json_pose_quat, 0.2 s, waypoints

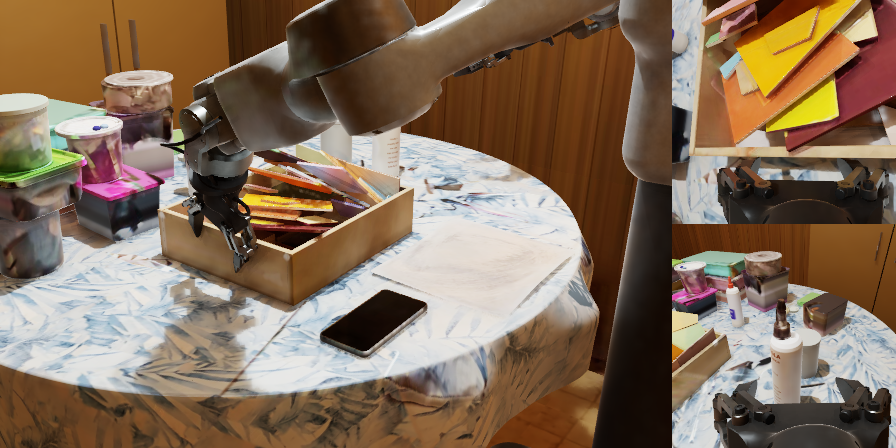R 489 -417 231, 81 32 -49, 38 -93 1, 89. L 608 210 49, 38 -31 -87, -90 9 -42, 89. Camera -79 995 539, 47 -79 -40, -86 -52 0
{"right": {"position": [0.489, -0.417, 0.231], "rotation": [0.093, -0.848, -0.167, -0.494], "gripper": 0.089}, "left": {"position": [0.608, 0.210, 0.049], "rotation": [0.042, -0.629, 0.735, -0.250], "gripper": 0.089}}

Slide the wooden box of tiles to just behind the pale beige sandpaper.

{"right": {"position": [0.489, -0.418, 0.231]}, "left": {"position": [0.610, 0.182, 0.049], "rotation": [0.037, -0.616, 0.746, -0.251]}}
